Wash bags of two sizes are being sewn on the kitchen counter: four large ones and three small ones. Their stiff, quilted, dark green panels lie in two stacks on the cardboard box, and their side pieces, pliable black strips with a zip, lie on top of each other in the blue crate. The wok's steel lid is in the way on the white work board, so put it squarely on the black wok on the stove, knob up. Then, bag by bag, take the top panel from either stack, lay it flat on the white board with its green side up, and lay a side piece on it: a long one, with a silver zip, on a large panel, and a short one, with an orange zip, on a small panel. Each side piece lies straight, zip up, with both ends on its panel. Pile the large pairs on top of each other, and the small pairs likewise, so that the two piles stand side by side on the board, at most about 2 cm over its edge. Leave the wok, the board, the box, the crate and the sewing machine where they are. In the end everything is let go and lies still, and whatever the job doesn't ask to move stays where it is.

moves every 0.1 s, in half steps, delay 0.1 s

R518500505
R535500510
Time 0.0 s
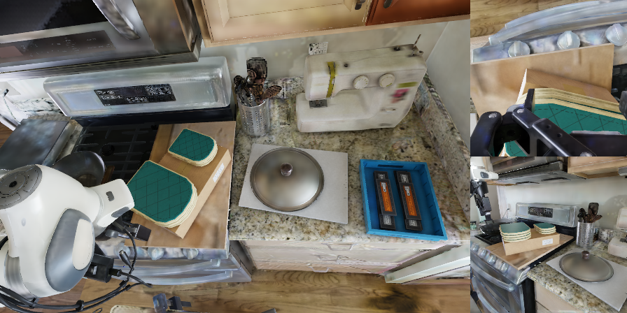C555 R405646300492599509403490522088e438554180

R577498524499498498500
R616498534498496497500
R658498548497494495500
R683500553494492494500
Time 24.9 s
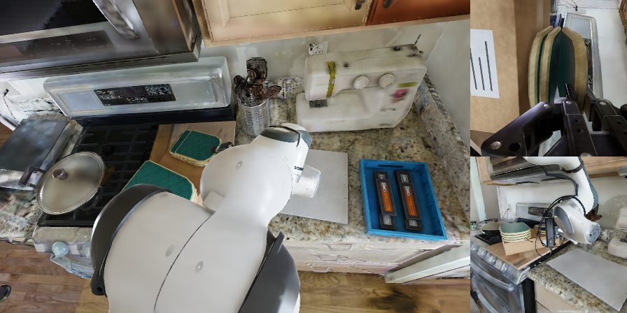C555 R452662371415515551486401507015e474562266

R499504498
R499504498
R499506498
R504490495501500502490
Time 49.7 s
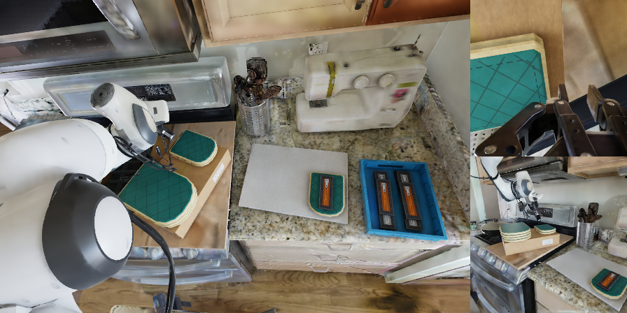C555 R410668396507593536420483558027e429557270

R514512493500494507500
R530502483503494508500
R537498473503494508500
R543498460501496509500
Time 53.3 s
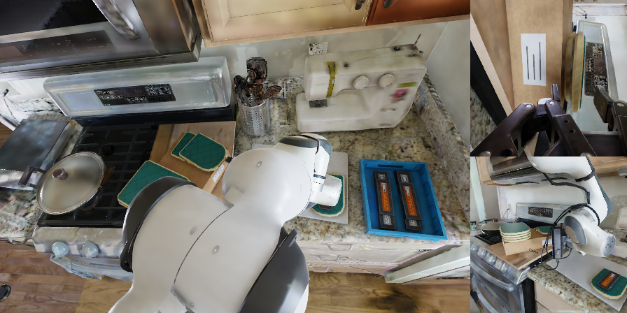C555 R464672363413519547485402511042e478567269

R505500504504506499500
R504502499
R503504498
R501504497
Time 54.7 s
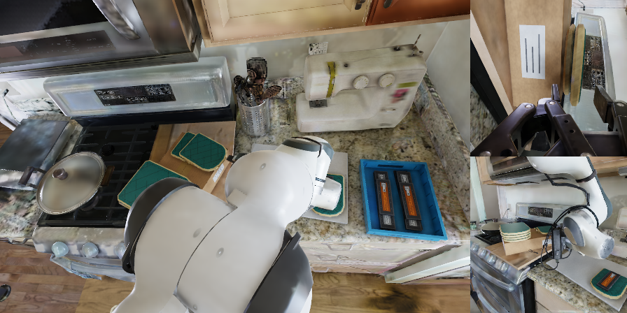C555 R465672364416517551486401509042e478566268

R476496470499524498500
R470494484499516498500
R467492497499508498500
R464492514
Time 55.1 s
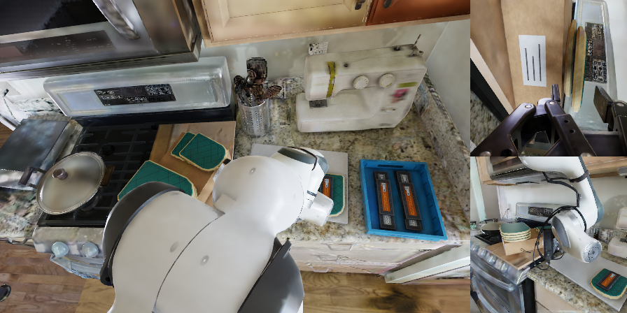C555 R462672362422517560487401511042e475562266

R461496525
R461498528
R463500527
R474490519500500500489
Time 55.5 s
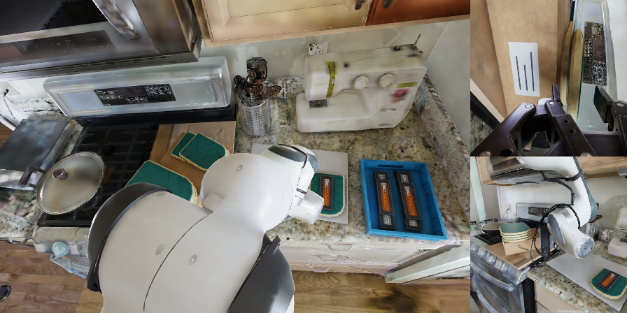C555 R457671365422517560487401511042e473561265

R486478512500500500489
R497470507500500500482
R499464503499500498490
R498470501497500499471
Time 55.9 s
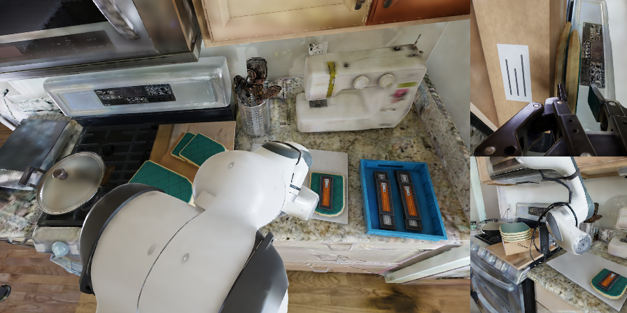C555 R454669366422517561486401510025e471560265

R498480501496500501479
R497488499497500502480
R497494499497500502486
R497496502497500502486
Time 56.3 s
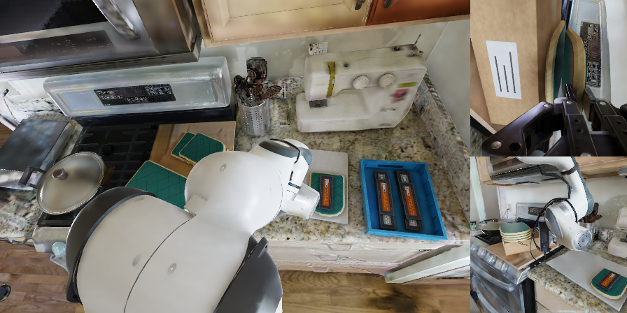C555 R455667366423517561485402510014e470558264

R497496502497500502486
R498496504
R499496503
R499496503
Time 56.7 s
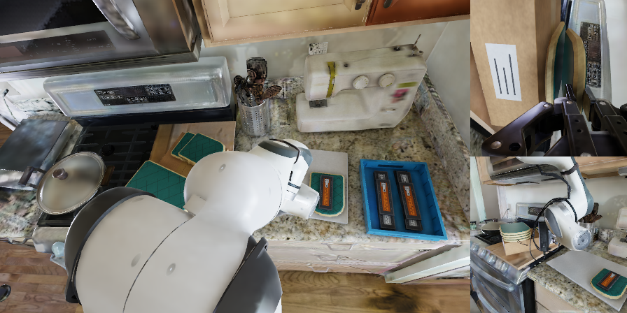C555 R454666366422517561486402511014e470558264

hold
R504484499502500503490
R509470496503500505490
R530444480507506507490
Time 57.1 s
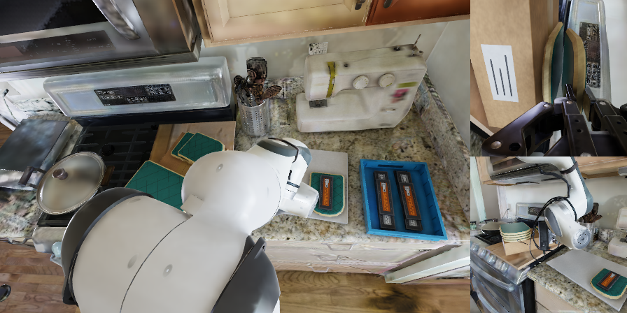C555 R454665366422517561487402511014e469558263

R550422463509510511490
R585416440509526511490
R615418420509538511490
R634442413508552509490
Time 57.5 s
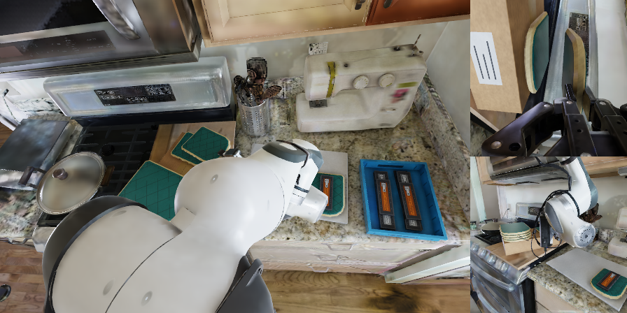C555 R462657364427514567490401510014e468554258

R640464411506560506490
R639484417505566504490
R635500422503568501490
R636510426502568496490
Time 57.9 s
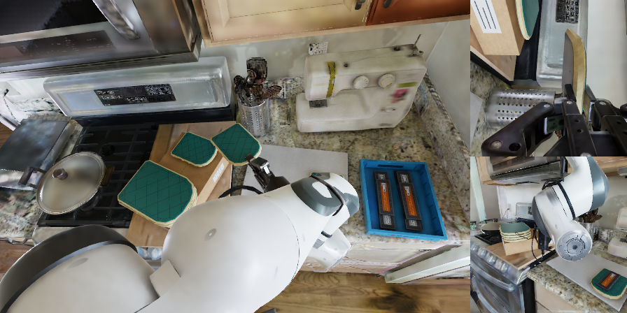C555 R485652353451510586497401511014e465549247

R637512428500566493490
R639518428500566493490
R643522426497566492490
R639546428497560492490
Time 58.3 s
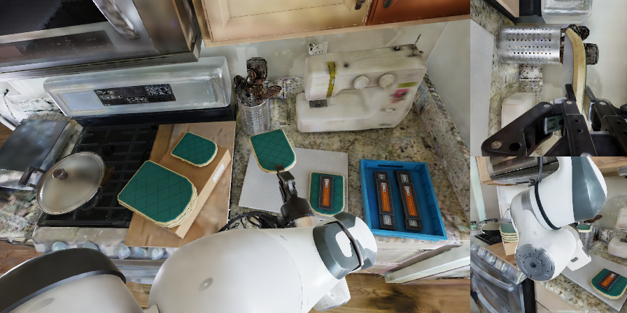C555 R507654343484511598502401512014e463547241

R636568430496556493490
R623600439494544494490
R612630448491534494490
R595642462491522494490
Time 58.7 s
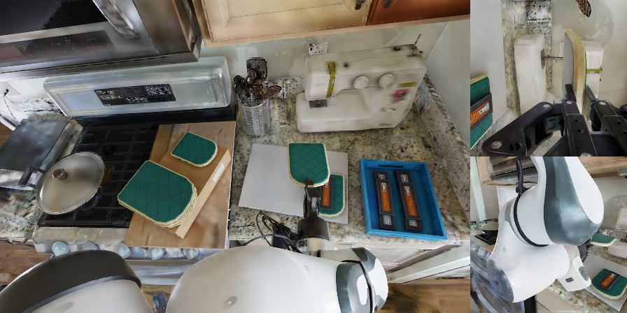C555 R526661333513514598505401513014e466548241

R585640473494514494490
R569614486497508495490
R557592492498506494490
R540560500500502493490
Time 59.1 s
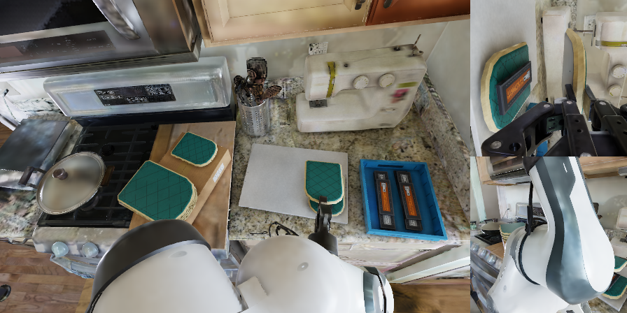C555 R536678327522519596508402518014e477555248

R527534504502500492490
R519516504502500492490
R514508503505500492490
R511508502505500492490
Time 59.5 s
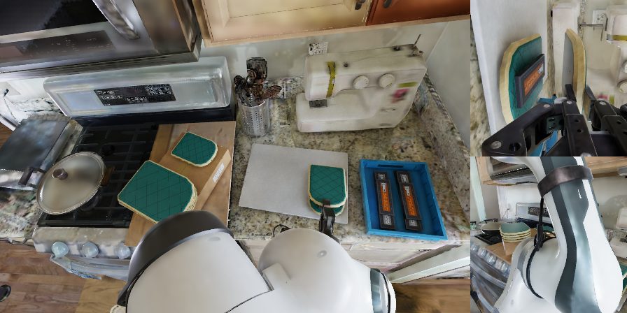C555 R538683328523520595508402518014e482558251

R510508501503498493490
R509510499501498494490
R507510500
R503506501
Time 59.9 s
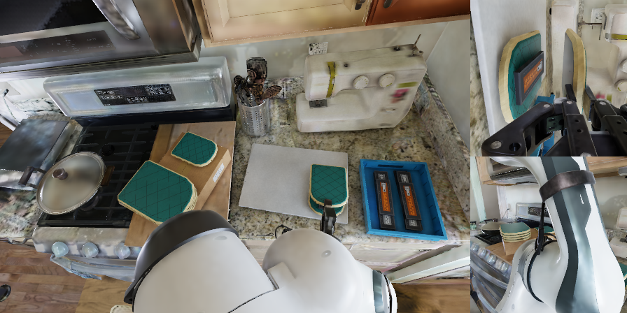C555 R540684327524518595505402517014e483559252

R498504501
R495500503
R494498502
R494496502
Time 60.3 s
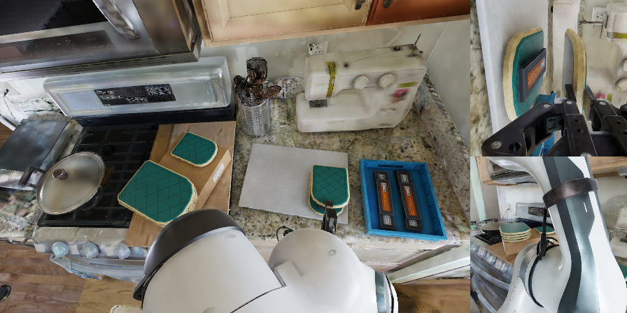C555 R540685327524518596504402517014e484560252

R496496501
R496496501
R497496499
R497496499
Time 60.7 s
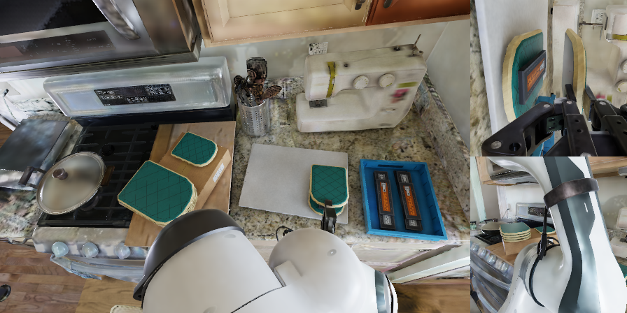C555 R540685328523518596504402517014e484560252

R499496498
R499496498
hold
R496512493498504501490
R494530487496506501490
R494542487494506502490
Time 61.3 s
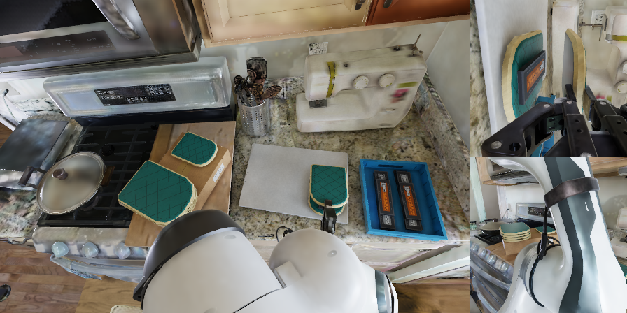C555 R540685328523518596504402517014e485560252

R495550489496506501490
R499544491496506501490
R504534495497506499490
R508522497499506498490
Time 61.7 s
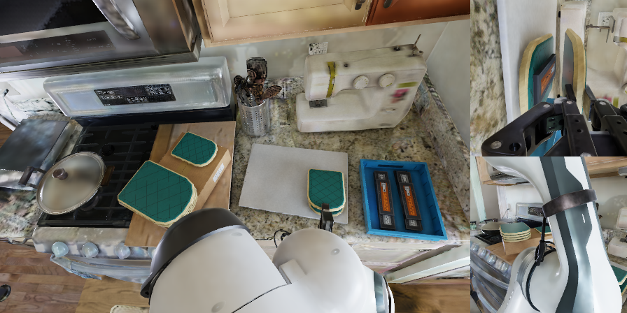C555 R538689326522520595505402519014e486562253

R510514501501508497490
R510512501501508497490
R510512501501506497490
R507510500499504498514
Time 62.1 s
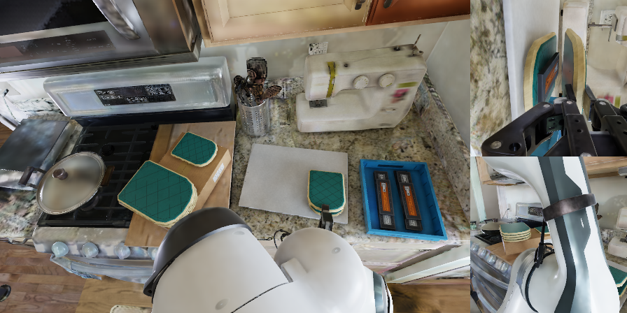C555 R538690326524520595505402520014e486562253

R506506501
R504500502497502499516
R502496503497500499509
R500498507492500503500
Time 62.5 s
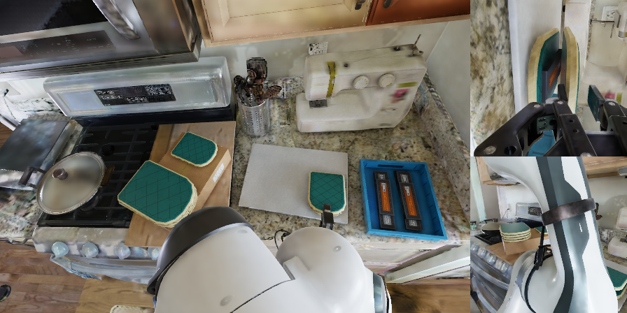C555 R539691326525520595505402520029e487563254

R500500507488500503500
R498502508482500505506
R498498508480500506506
R496494505479500509506
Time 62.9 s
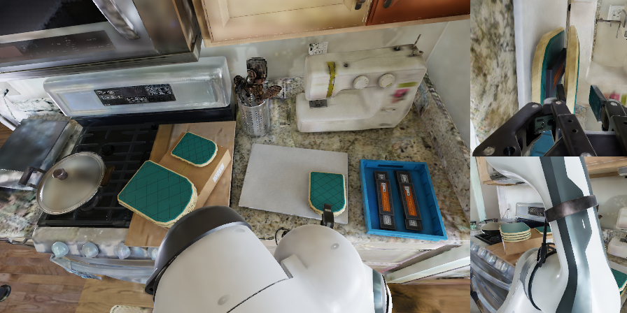C555 R540692326525524594505403524034e486562254

R496492501479500509500
R491492487480500510505
R488492474480500510500
R485482462481498508505
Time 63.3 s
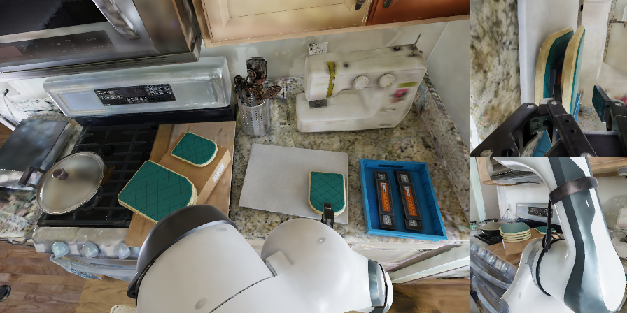C555 R540693326525533591507406532040e483560253

R478472452483496506500
R477430453478484500500
R478392455474474493500
R495376467467462483500
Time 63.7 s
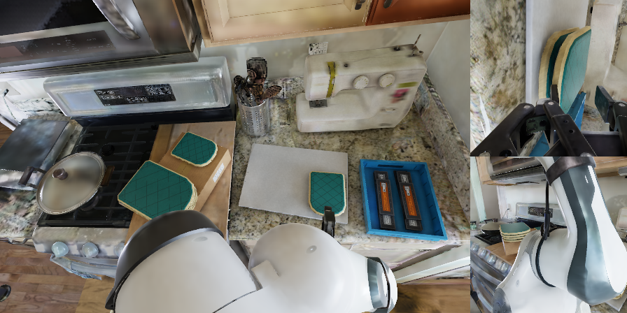C555 R539691322522540589505409540044e478556250

R512374478465456475500
R528402491463452469508
R544434502462450467508
R560466511459448467511
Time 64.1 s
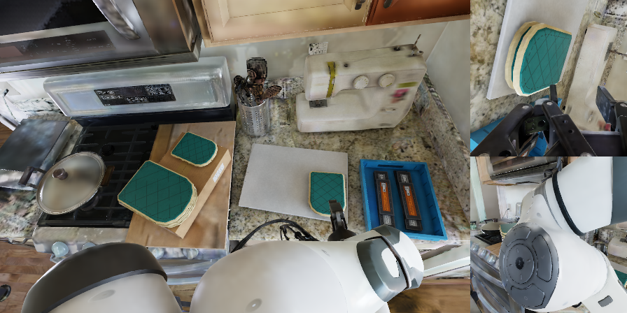C555 R541674320507551586481416552049e468548241

R570488516458448465505
R581500521455448465507
R589508523455450465500
R595510524453450464500
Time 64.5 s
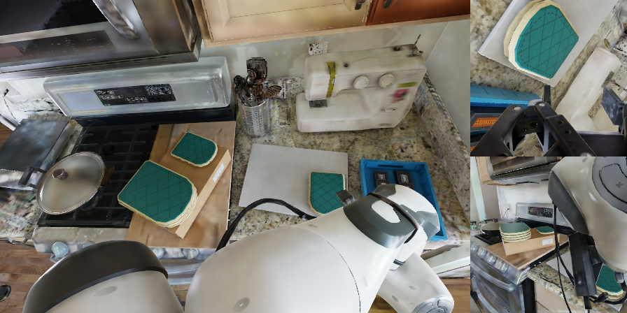C555 R549670323495565576452432555059e469549243

R598510527453452464500
R603510526450454463500
R604508528450454463500
R607512528448456465500
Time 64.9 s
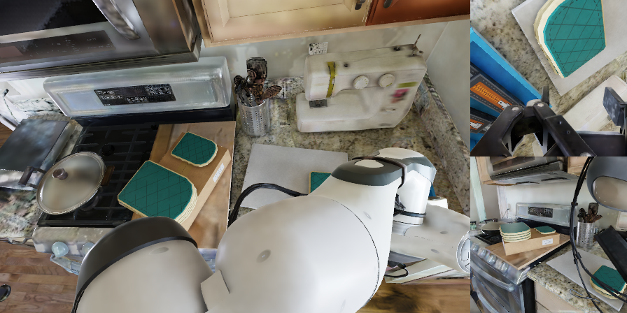C555 R559671326489581557427454550060e475554250

R608514530447456466500
R612530532447456466500
R618546535447456466500
R617572533451462470500
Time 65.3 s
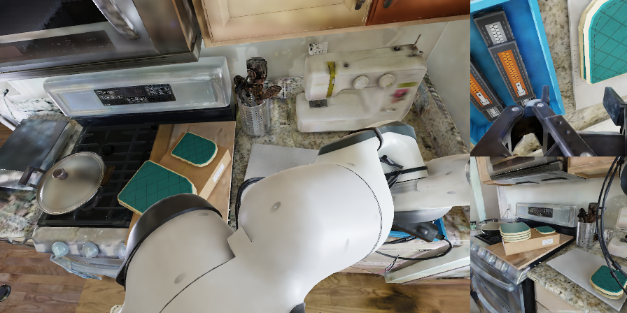C555 R571674330492594534410479538060e480562259

R614590533456468473500
R596582526465478480500
R582564520473484484500
R562528515482490488500
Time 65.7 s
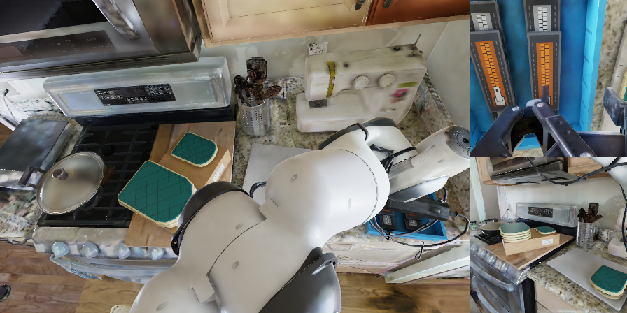C555 R582688334497599516403493524060e488575270

R547496510488496489500
R535476506492498491500
R527468501493500490500
R523468499495500492500
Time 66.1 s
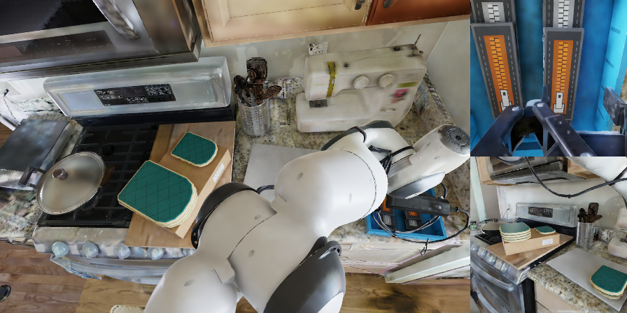C555 R586694336498599512402496521060e491582273

R521472499493500493500
R516478499494500494500
R508486502495502496500
R503494501
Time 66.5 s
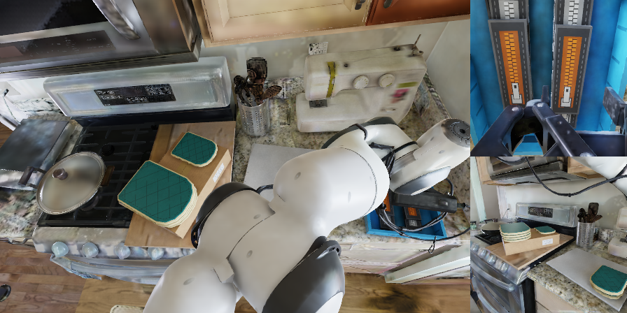C555 R589690336501599510402499521060e491582273

hold
hold
R499504498
R501504497
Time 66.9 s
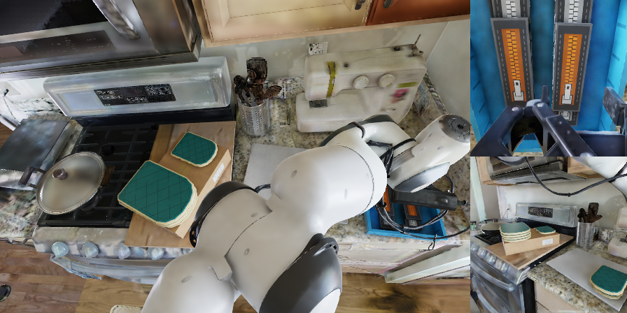C555 R589690336502600509402500521060e490582274

hold
hold
hold
hold
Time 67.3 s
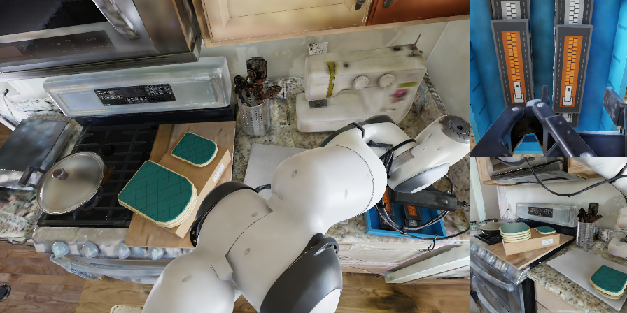C555 R589690336502600509402500521060e490583274

hold
R500516500
R500534500
R500552500502502499500
R501564502
R503560505
R504550509506502498500
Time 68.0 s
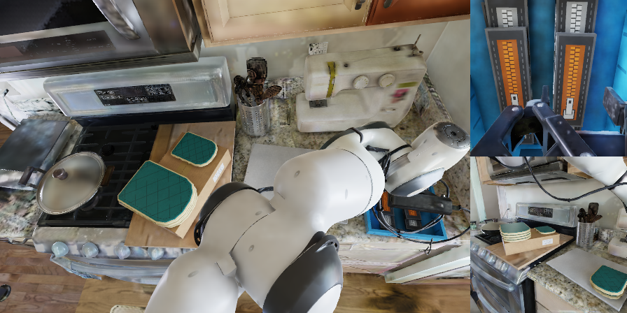C555 R589697334501600507402500522060e491585275

R502530513506502498500
R503514515509502499500
R504502517509502499500
R504498517509502499500
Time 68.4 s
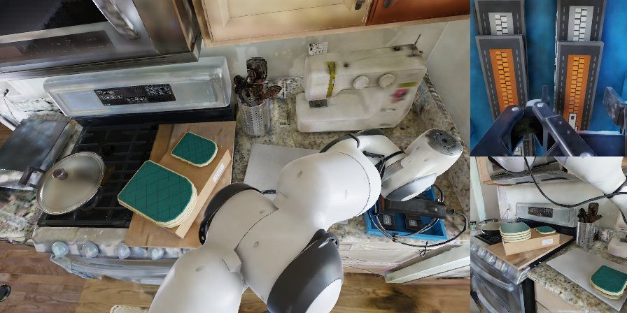C555 R589702334502600506402500522060e492588276

R503498515509502499500
R503498515509502499500
R502500513507502500500
R500500507506502501500
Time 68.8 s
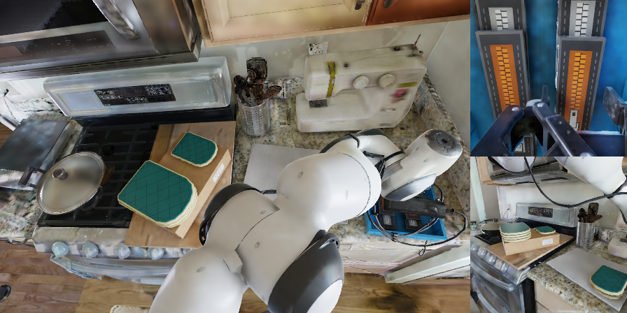C555 R589702335503600508402501522060e492588276

hold
hold
hold
hold
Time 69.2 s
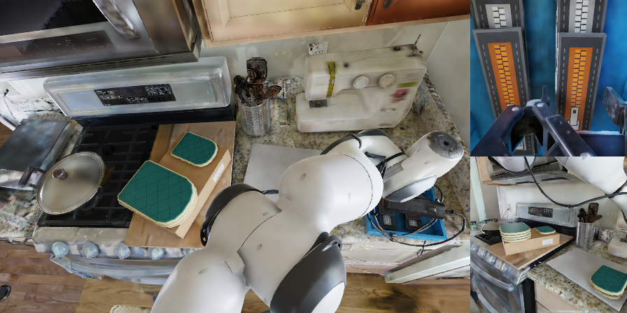C555 R589702336502600510403500523060e493588275

hold
R497498499500498500462
R499498498500498500462
R499498498500498500465
R499498498500498500474
